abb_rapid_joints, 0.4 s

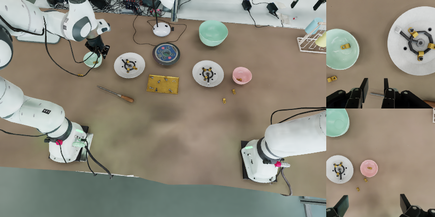R joints 5 -3 -7 -90 0 85 1, 521 -539 510, -2 0 -100, -3 -100 0, 88. L joints -8 -4 -9 -142 0 138 -8, 448 402 175, 0 0 -100, -13 -99 0, 30. Camera -230 -12 1044, 40 3 -92, 9 -100 1
T_ROB_R: MoveAbsJ [5.3,-3.5,-7.0,-90.3,0.0,85.1,1.2], vmax, fine, tool0;
T_ROB_R: g_MoveTo 88.0;
T_ROB_L: MoveAbsJ [-8.0,-3.6,-8.6,-142.3,-0.3,138.1,-8.0], vmax, fine, tool0;
T_ROB_L: g_MoveTo 29.7;

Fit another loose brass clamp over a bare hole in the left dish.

T_ROB_L: MoveAbsJ [-5.7,-7.9,-2.9,-148.8,0.0,140.7,20.4], vmax, fine, tool0;
T_ROB_L: g_MoveTo 29.2;
